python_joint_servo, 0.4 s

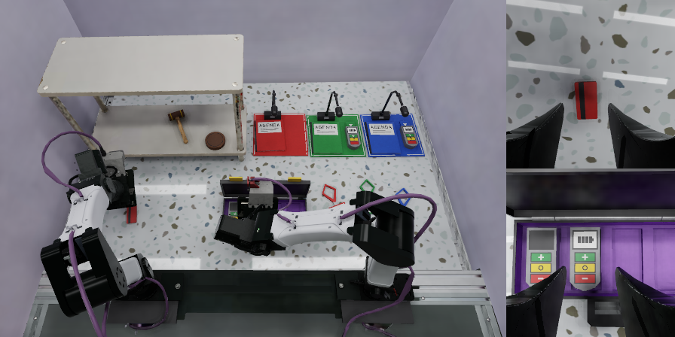R joints 78 100 60 -34 52 71, 186 2 71, 80 0 -59, -2 -100 -2, 51. L joints 22 69 37 -31 7 13, 231 388 59, 46 6 -89, 14 -99 0, 50. Camera -176 -5 964, 49 2 -87, 0 -100 -2
right.servo_j([1.365, 1.752, 1.055, -0.586, 0.911, 1.233])
right.gripper.move(0.051)
left.servo_j([0.391, 1.207, 0.651, -0.545, 0.118, 0.225])
left.gripper.move(0.050)

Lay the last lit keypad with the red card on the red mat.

right.servo_j([1.394, 1.808, 1.080, -0.593, 0.967, 1.256])
right.gripper.move(0.052)
